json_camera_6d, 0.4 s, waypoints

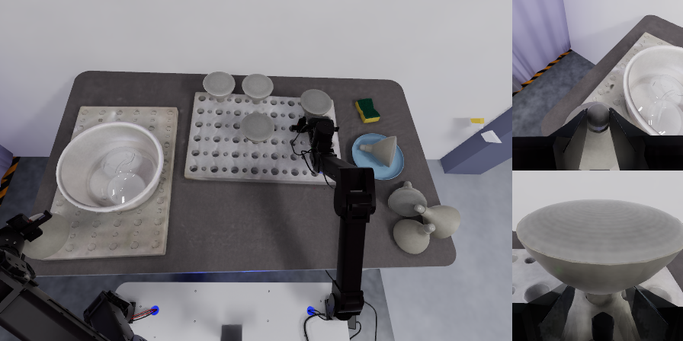R 215 -210 1094, -1 -76 65, 100 4 6, 53. L -520 118 616, -50 -28 82, 77 -57 28, 23. Camera 925, 7 -44 -90
{"right": {"position": [0.215, -0.210, 1.094], "rotation": [0.069, -0.651, -0.756, 0.998, 0.036, 0.060], "gripper": 0.053}, "left": {"position": [-0.520, 0.118, 0.616], "rotation": [-0.390, -0.770, -0.505, 0.772, -0.572, 0.277], "gripper": 0.023}}

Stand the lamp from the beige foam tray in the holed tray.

{"right": {"position": [0.181, -0.124, 1.005], "rotation": [0.284, -0.694, -0.662, 0.946, 0.090, 0.312], "gripper": 0.054}, "left": {"position": [-0.422, 0.081, 0.633], "rotation": [-0.669, -0.588, -0.456, 0.721, -0.663, -0.203], "gripper": 0.000}}
